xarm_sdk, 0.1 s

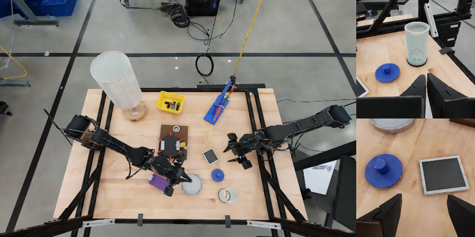R -70 -236 74, -24 62 -75, 94 33 -2, 44. L -193 -38 148, -32 -86 -40, -94 35 1, 0. Camera -253 6 932, 41 1 -91, 1 -100 -1
right.set_servo_cartesian([-70.3, -236.0, 74.0, -178.3, -41.3, 108.4])
right.set_gripper_position(470)
left.set_servo_cartesian([-193.1, -38.2, 148.3, 179.0, -66.6, -109.3])
left.set_gripper_position(0)

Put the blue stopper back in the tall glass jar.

right.set_servo_cartesian([-93.4, -228.9, 70.4, -178.8, -41.0, 111.9])
right.set_gripper_position(477)
left.set_servo_cartesian([-193.1, -38.1, 148.4, 179.0, -66.6, -109.4])
